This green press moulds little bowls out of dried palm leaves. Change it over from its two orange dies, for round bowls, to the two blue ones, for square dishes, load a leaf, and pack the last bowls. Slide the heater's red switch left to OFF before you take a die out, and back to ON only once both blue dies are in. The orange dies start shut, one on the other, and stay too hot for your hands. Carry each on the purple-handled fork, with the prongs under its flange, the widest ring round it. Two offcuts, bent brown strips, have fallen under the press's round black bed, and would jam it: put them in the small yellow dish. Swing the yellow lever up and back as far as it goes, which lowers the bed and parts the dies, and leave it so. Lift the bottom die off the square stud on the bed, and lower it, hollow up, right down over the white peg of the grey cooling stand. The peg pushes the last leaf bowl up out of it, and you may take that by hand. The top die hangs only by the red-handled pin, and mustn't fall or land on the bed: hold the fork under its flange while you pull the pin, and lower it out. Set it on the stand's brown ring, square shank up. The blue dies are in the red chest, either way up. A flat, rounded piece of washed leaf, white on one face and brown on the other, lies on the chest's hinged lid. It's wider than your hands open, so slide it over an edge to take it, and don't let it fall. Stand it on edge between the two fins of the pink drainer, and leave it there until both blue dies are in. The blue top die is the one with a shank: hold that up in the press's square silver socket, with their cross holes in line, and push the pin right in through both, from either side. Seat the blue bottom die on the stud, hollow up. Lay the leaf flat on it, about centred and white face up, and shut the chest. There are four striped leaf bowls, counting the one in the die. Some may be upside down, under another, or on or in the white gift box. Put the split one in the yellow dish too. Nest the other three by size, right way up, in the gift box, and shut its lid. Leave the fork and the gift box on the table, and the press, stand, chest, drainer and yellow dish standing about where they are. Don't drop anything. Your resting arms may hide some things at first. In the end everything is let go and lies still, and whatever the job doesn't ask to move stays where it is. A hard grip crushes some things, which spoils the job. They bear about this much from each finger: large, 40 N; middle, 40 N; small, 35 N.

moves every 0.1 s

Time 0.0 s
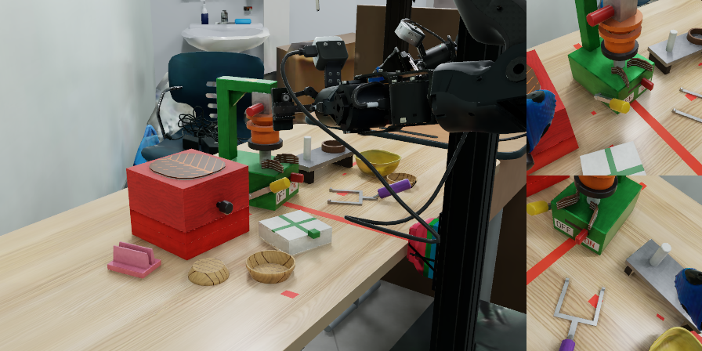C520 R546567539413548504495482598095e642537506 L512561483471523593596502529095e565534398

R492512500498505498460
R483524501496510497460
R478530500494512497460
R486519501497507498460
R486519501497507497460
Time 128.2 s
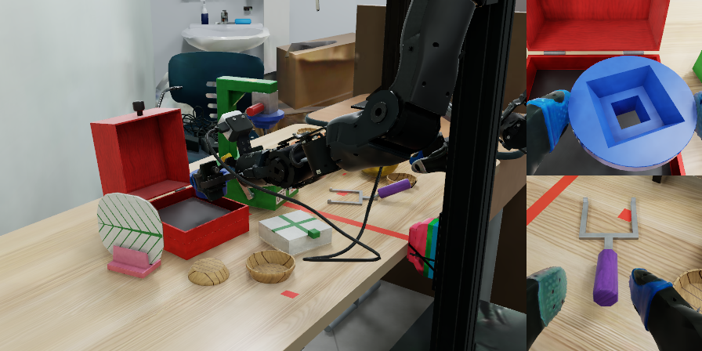C520 R566603532410543511513502599038e643535513 L472595496431533565569500573074e539552428

L532483510
L534484512501502500490
L523489509
L523490512
L527491515500501500490
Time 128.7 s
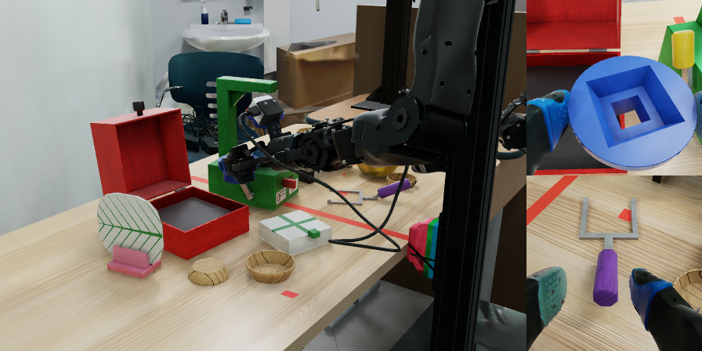C520 R566603532410543511513502599038e643535513 L484589501432532565569502572074e546552424

L534488521502503500490
L522493512
L519495515
L521496521500501501490
L527495527
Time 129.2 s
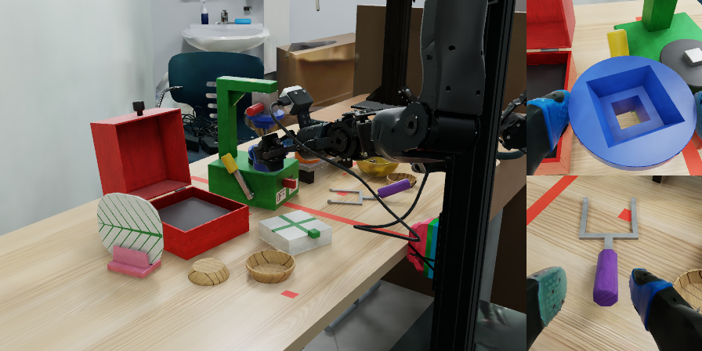C520 R566603532410543511513502599038e643535513 L496588509434533567572501570074e550554426

L516495518
L511498514
L510500514500501500490
L511500515
L507500512
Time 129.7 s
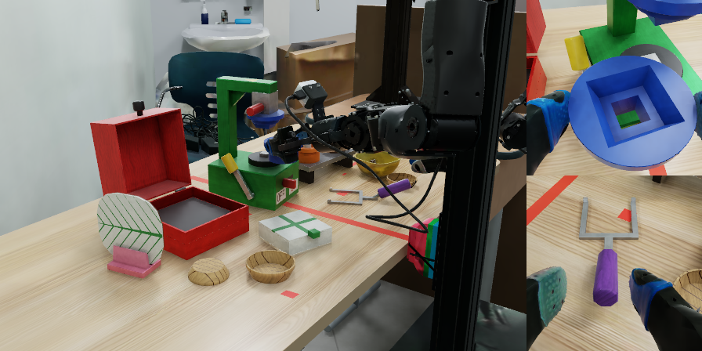C520 R566603532410543511513502599038e643535513 L503587518435532569573500568074e552555432

L506500510
L505500508
L504499507
L504499507
L504499506501501501490
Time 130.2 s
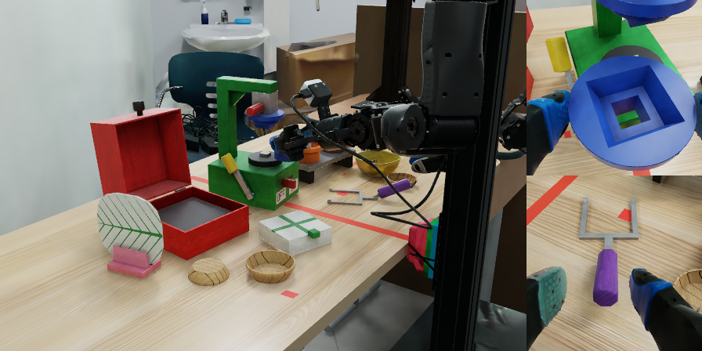C520 R566603532410543511513502599038e643535513 L506587521435532569573500568074e553556435

L504499506
L502499504
L501498503
L499498501
L499497501
L499498501
hold
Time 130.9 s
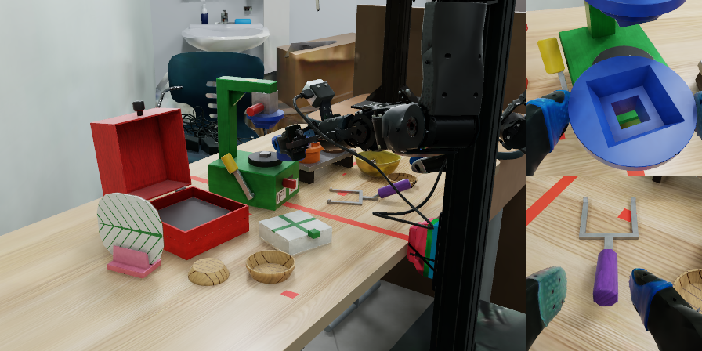C520 R566603532410543511513502599038e643535513 L507588523436532570574500568074e554556436

hold
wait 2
L493500508499500499490
L485501517
L480500521500500499490
L481502518
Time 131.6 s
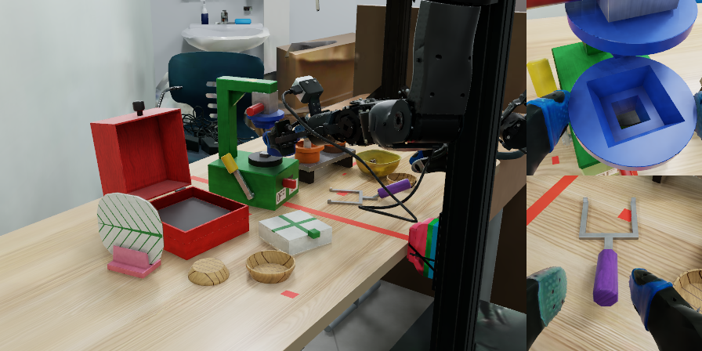C520 R566603532410543511513502599038e643535513 L502587529436532570574500567074e550555443

L488502510
L490501509500500499490
L490501509e486497509
L489500509e485496508
L493500508
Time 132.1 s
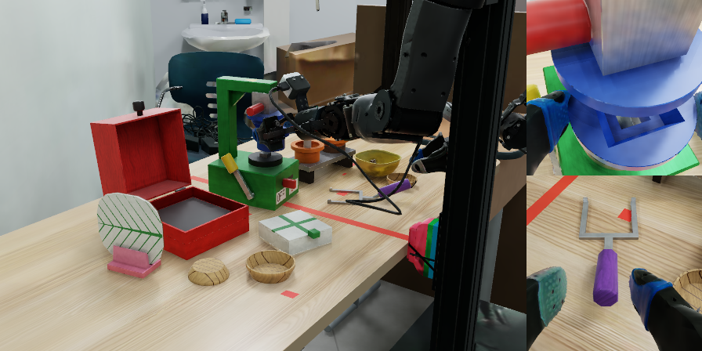C520 R566603532410543511513502599038e643535513 L497587535437532571574499567074e545554449

L493502504
L494502504
L495500505
L497501503
L498504501e492498501
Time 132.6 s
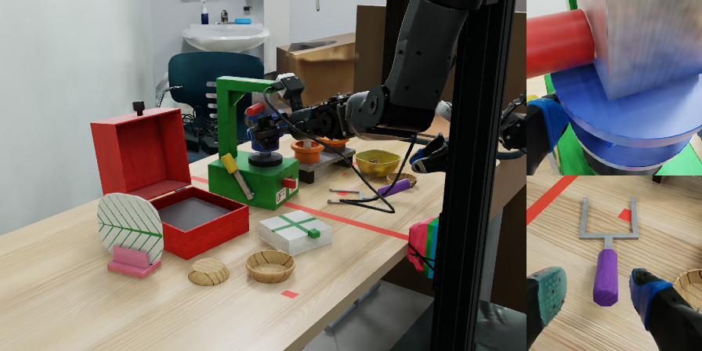C520 R566603532410543511513502599038e643535513 L495588537436532570574499567074e543553451

L498506500e492498500
L499503500
L498503497
L499502498
L499502498
L499502498
L499501498
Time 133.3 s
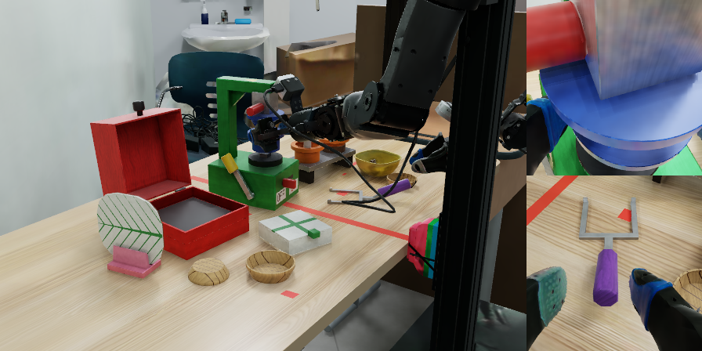C520 R566603532410543511513502599038e643535513 L495588537437532570574499567074e541553452

L499501498
L499502499
L500502499
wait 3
L500502498
L500504496499501500490
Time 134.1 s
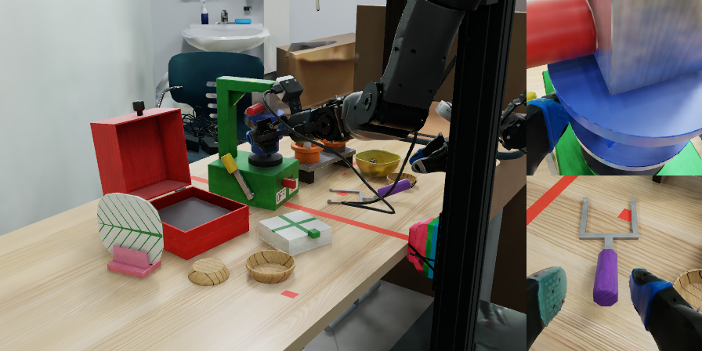C520 R566603532410543511513502599038e643535513 L494589537436533570574500567074e541553452

L499503497
hold
L502501502
L503502503
L502503502
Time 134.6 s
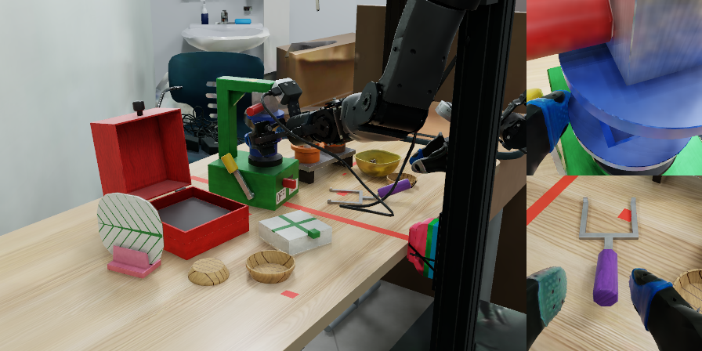C520 R566603532410543511513502599038e643535513 L494590536436533570574501567074e541553451

L502504502
L501505501
L500506500
L500505500e494498501
L500505500e493498500
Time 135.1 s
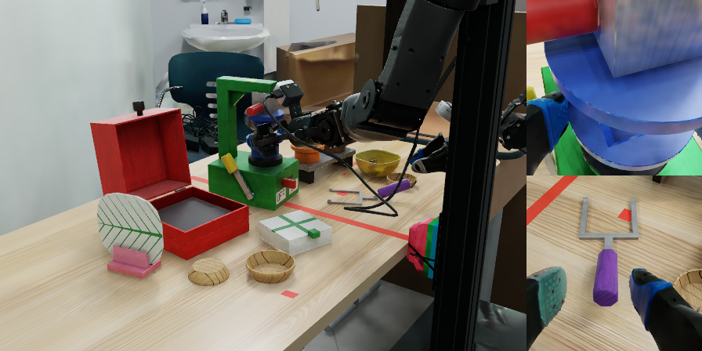C520 R566603532410543511513502599038e643535513 L494590537436531570574499567074e541553452

L501503500499501499514
L501503500499500499511
L501503500499500499509
L500502500
hold
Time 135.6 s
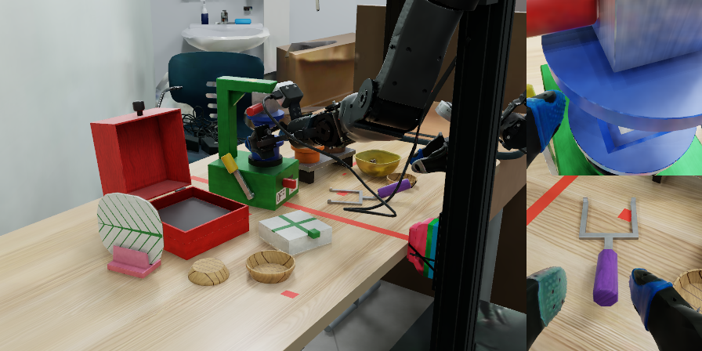C520 R566603532410543511513502599038e643535513 L494591537437532570574500567083e540552451

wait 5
L507501490
L514501481
L520501477
L521499479
R486501496500502497463 L518496484
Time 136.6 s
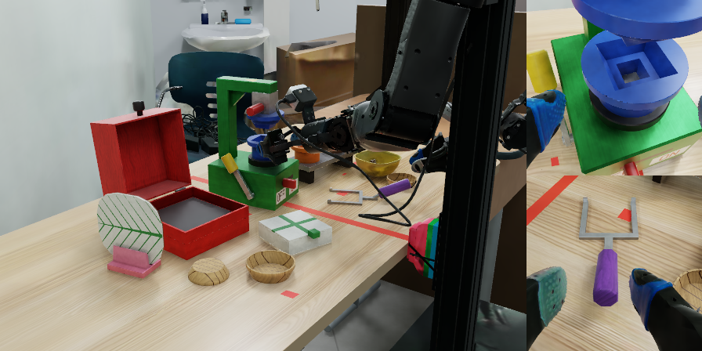C520 R566604532411545512514501599031e642536513 L501591528437533570574500567083e543554443

R472501491499503496463 L515497487
R460496488498504498477 L513497488
R472497491 L509498491
R472497492499502499500 L501493484498501499500
R468500491499504496500 L495487475497501498500e505498473
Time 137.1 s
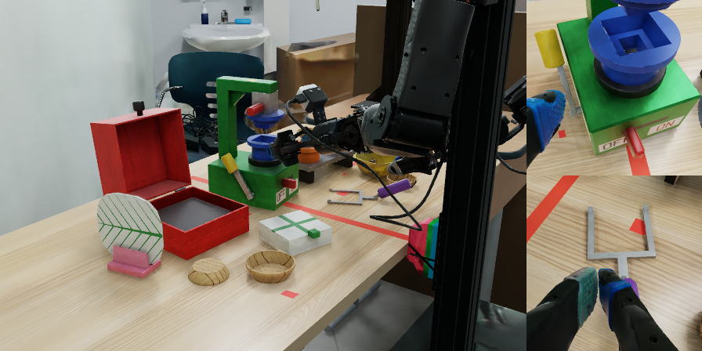C520 R554605530415551516519501598000e639540510 L505591523438535570575499567083e544554436

R460497488498504498500 L491483470498500499500e507496469
R474496492 L495490481
R475498494499503498500 L494489482499499499500
R470502492498504495500 L494486476498500498500
R459498488498504497500 L491483470498500499500
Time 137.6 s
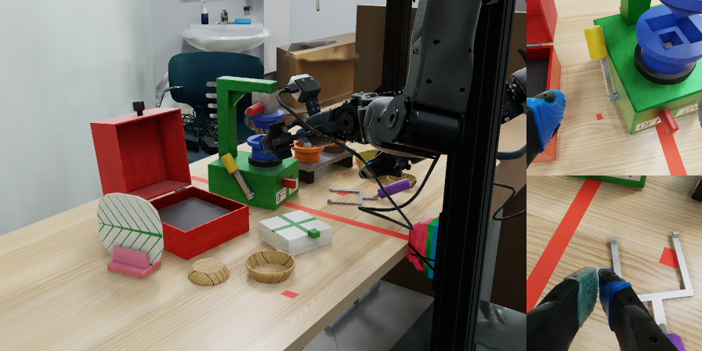C520 R538606525421558520526502597000e629547506 L501584509439540568574501567083e544551423

R474497494 L495489482e508495484
R476499493498502499500 L496488483499500499500e510496485
R472503492498504495500 L496487476499500497500
R460499488498504496500 L491482471498500499500
R473497492 L495489482
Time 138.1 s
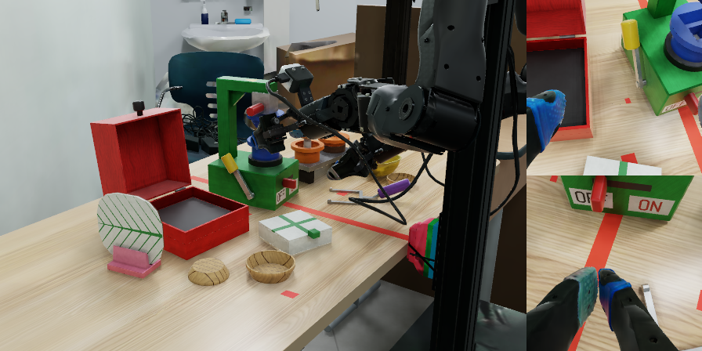C520 R523605521425562523531503595000e615553503 L498578498440544566574501567083e545546412

R477501493499502498500 L496488483499500499500
R472505493499504495500 L495487475498500498500
R460501489498503496500 L490483469498500499500
R463506497e459502507 L491482470498500498500e501478475
R469515505499502499500e462499512 L491482469497500499500e502475476
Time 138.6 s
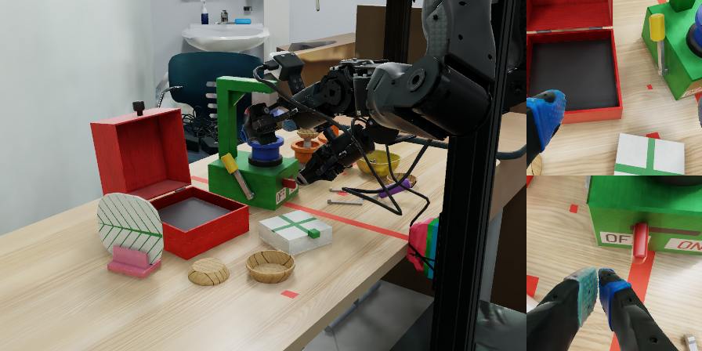C520 R509609519430567525536503593000e600555502 L494572485442549565574500567083e544538402

R475518509 L493483471498500499500
R490509513 L497490484
R505503515 L500495496
R509501515 L501498501
R507501512e506499515 L501498501
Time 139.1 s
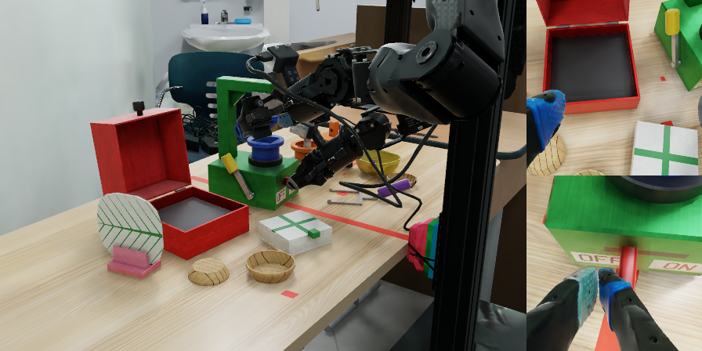C520 R506612525430567525536503593000e595554506 L493569479442551563574501567083e543532397

R506501511e505499516 L501498501
R506499515 L501498501
R504499509
R502499506
R503499507
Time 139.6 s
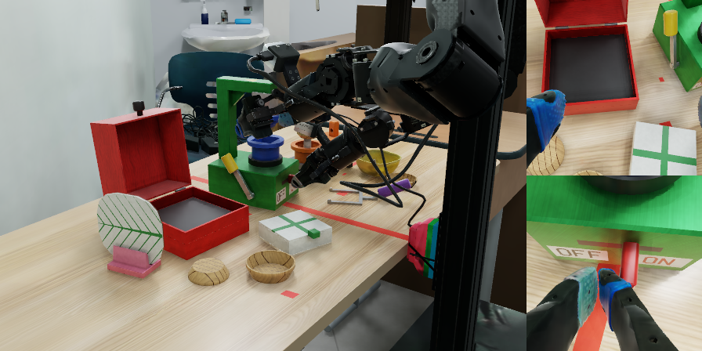C520 R509612528430567525536503593000e597554511 L493569479442551564574501567083e544532397

R504499509
R505500511e503498511
R504500509e502498511
R503499508
R502500505
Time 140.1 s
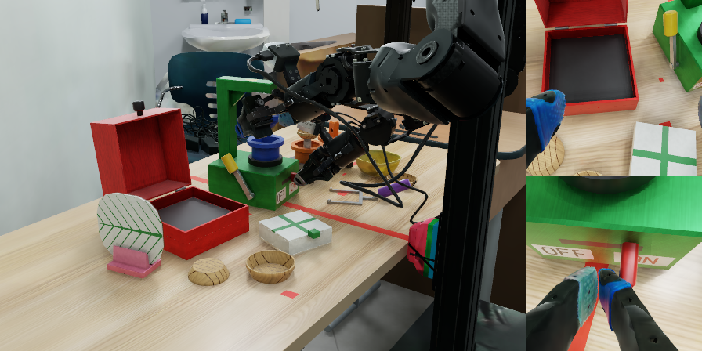C520 R510612531430567524535504593000e598554514 L493569479442551564574501567083e544532397

R502500505
R502500505
R502500505
R502500505
R502500505
R502500505
R501500504
R501501504
R501501504
R501501504
R512488495501501499500
R523474487
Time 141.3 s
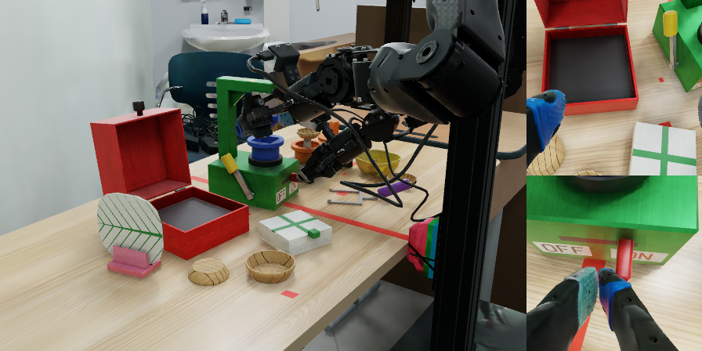C520 R513609531431567526537502593000e602553514 L493569479442551564574501567083e544532397

R531475492500504499540
R530482493497506499540
R524487493496505499540
R524494499495506499540
R527500504495509499539e521498480
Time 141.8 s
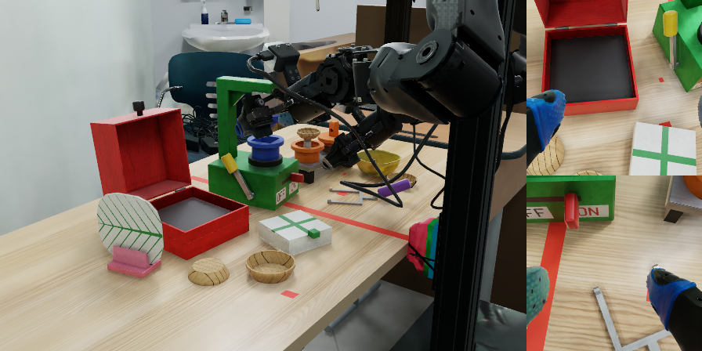C520 R530603535438570536551500586067e616552514 L493569479442551564574501567083e544532397

R527504504495509498524e518499475
R527505501493510498508
R527503502494510498500
R525502504495509498500
R527504505495509498500e512496478
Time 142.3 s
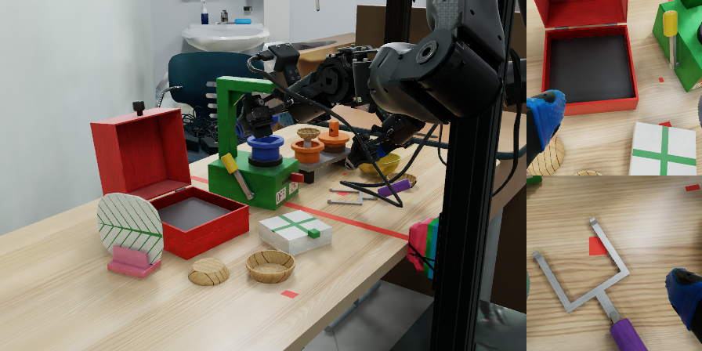C520 R546605541451575543567501574083e624550507 L493569479442551564574501567083e544532397

R528504506495511498500e511496473
R526505503494511499500
R525504504494510499500
R526504505494510499500
R524503505495509499500e503497479
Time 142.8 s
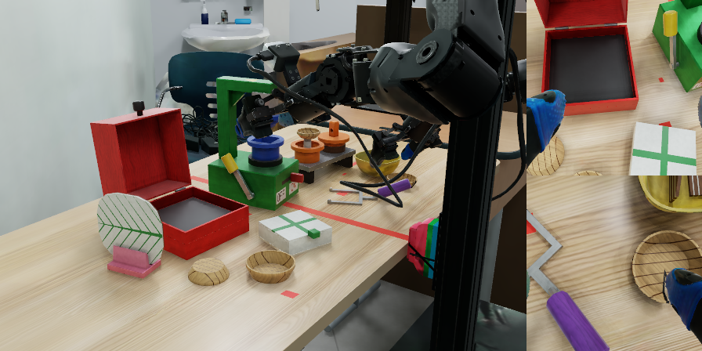C520 R562607548464580548581502559083e629548500 L493569479442551564574501567083e544532397

R513502501497504499500e498499479
R508502497496504500500
R508502498496504500500
R509502499497504501500
R507502497497503501500
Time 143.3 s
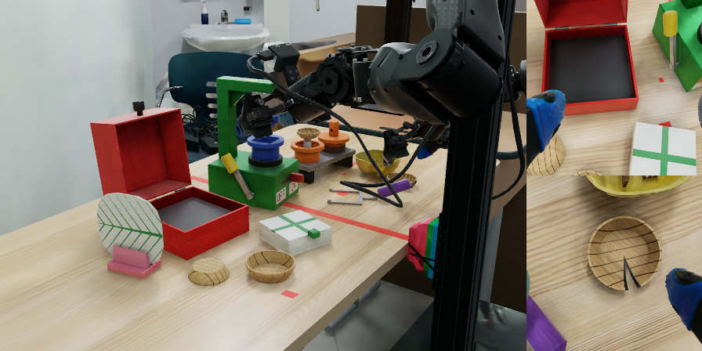C520 R570608550471582549586500551083e630547496 L493569479442551564574501567083e544532397

R505502497497502501500e497500489
R502501497497502501500e496501489
R502502495497502501500
R501502495497501501500
R502502496497501501500
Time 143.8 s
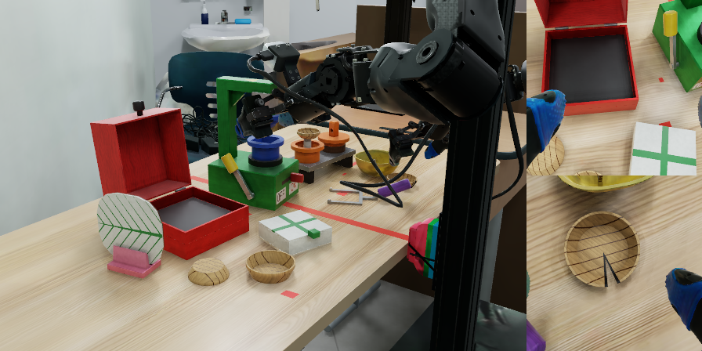C520 R574609552474583549589500546083e630546494 L493569479442551564574501567083e544532397

R500501495497501501500
R498501494
R495501494
R495501493
R495501493498499502500
R495501493498499502500
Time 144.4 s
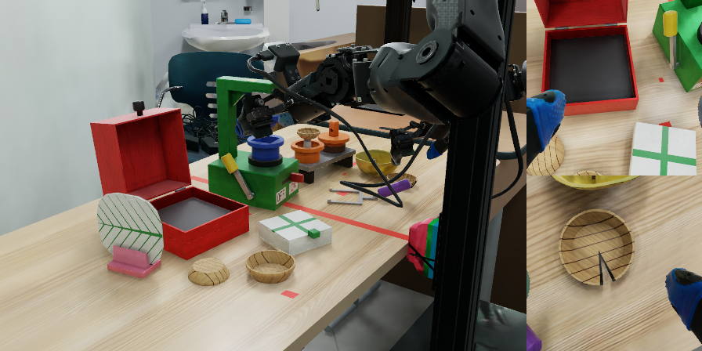C520 R575609552475584549589500545083e630546494 L493569479442551564574501567083e544532397

R496501495
R497500497
R498500498
R499500499
R499501499
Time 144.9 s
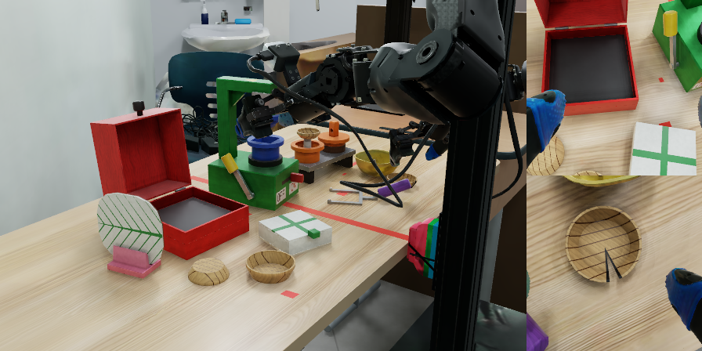C520 R574609551474584548589502545083e629547493 L493569479442551564574501567083e544532397

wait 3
R498507503
R496515507
R495519509
R495519510
R496516508
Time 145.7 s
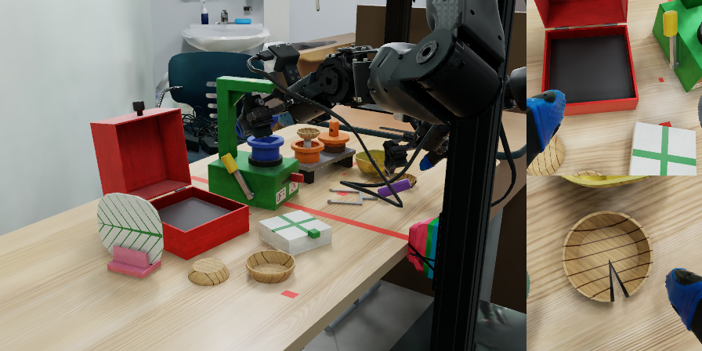C520 R572616554474584547589502546083e625549495 L493569479442551564574501567083e544532397

R498514508
R498510506
R499507505
R499503503
R500502502
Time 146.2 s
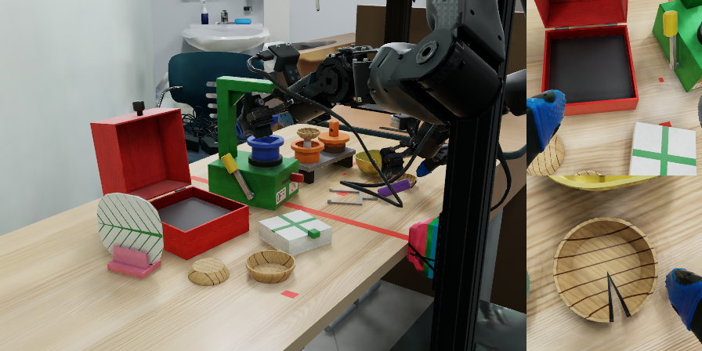C520 R571620555474584547589502546083e623550497 L493569479442551564574501567083e544532397

R500501502500500500494
R500500502500500500494e502500505
R500500502500500500487
R500499503501499500487
R500500502500500500487
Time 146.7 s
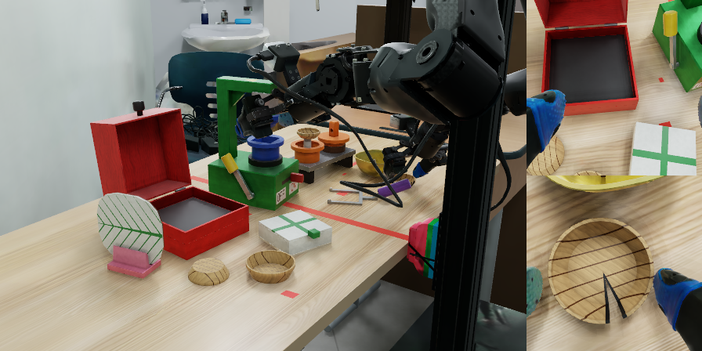C520 R571620556473584547589503546066e623550498 L493569479442551564574501567083e544532397

R501500501500500500487
R501500501500500500487
R501500500500500500494
R500500499500500500494
R500486500500500500494
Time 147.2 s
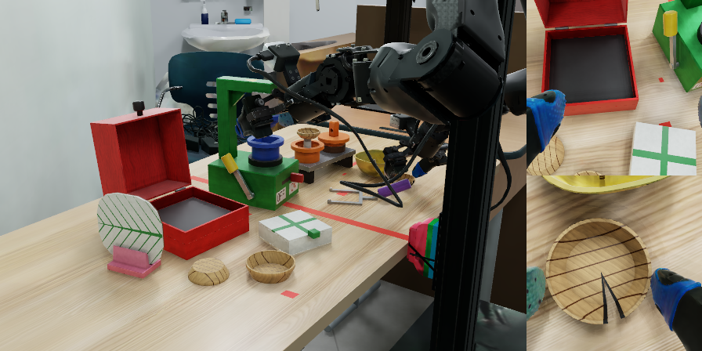C520 R571620556474585546589503546064e624550498 L493569479442551564574501567083e544532397

R502472502500500499504
R500461509
R500458513
R499456521
R498456526e499501510
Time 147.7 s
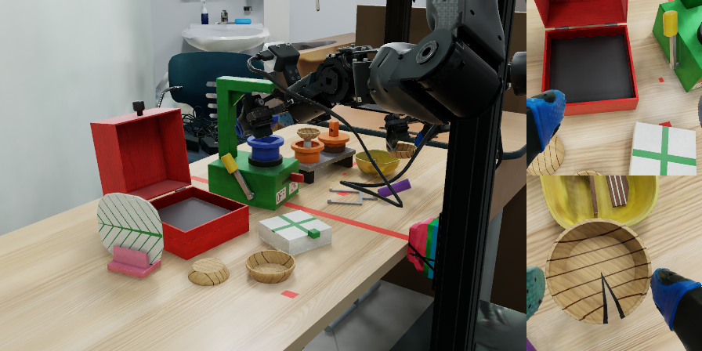C520 R572602561475586545589501546064e628548503 L493569479442551564574501567083e544532397

R490477530e485507512
R482495529502500503500
R485509520
R489511515
R490511511
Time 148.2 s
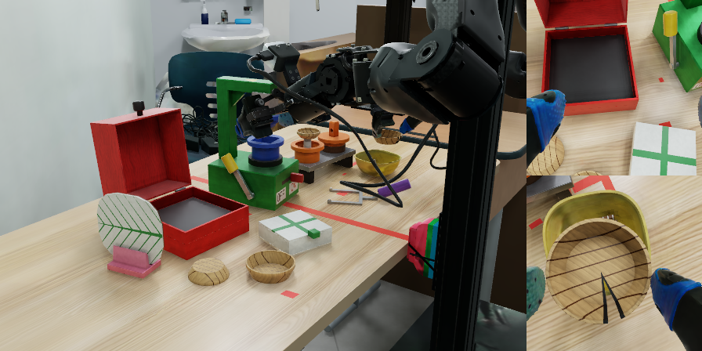C520 R566601573473584547589502546064e621551509 L493569479442551564574501567083e544532397

R491510507
R493508505
R494507504
R494507503
R494506502
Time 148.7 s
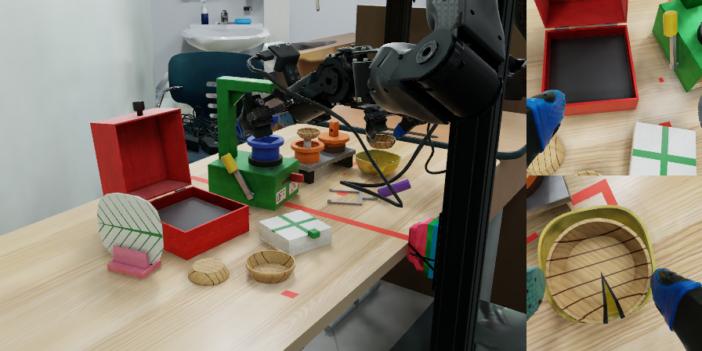C520 R563604576474584548589501546064e617552511 L493569479442551564574501567083e544532397

R493505502
R493506502
R495505500
R497503498
R497501498
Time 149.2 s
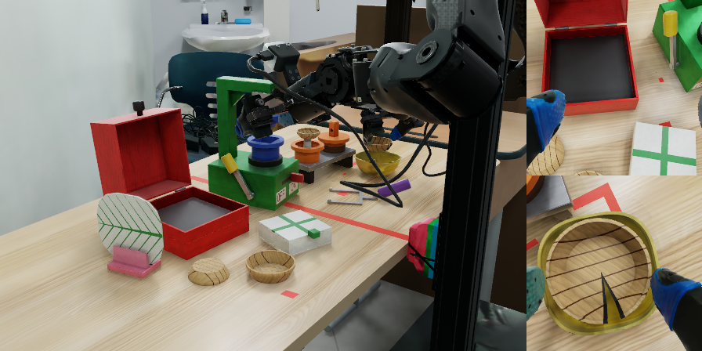C520 R562606578474584547589501546064e615552512 L493569479442551564574501567083e544532397

R497500498
R498500498
R498500498
R499501499
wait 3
R501498500500500494500 L495513493498495498500
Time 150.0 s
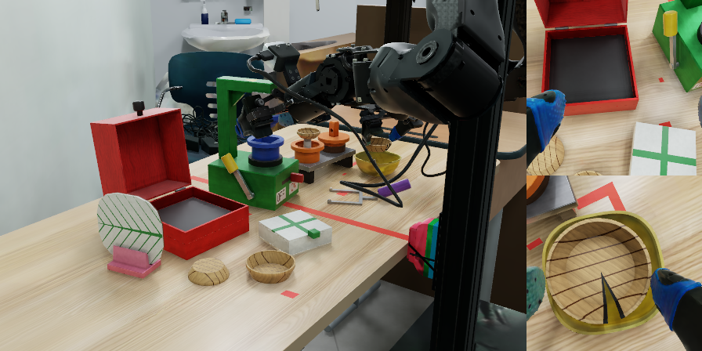C520 R561606577475585547589501547064e614552513 L493569479442551563574500567083e544532397

R503497500500501488500 L490526485497489495500
R502495502501501488500 L490529483497488494500
R502494503501501488500 L490528484497489494500
R503495502500501487500 L489530483496488494500
R501495502501500488500e485501503 L490530483496488494500
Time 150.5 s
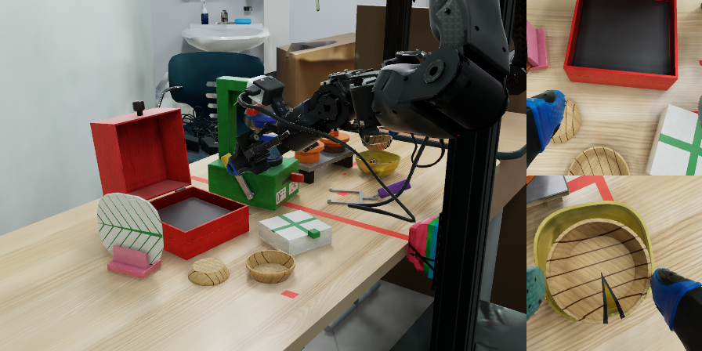C520 R562604577494588547587481546064e610552517 L488583470436560548559499581083e547537400

R501501502501500494500e488503496 L491530483496489494500
R499510498 L490531482496488493500
R501511499 L491530484497489493500
R502511500 L491529484497489494500e507514515
R501511500 L490531482496488494500e507515517
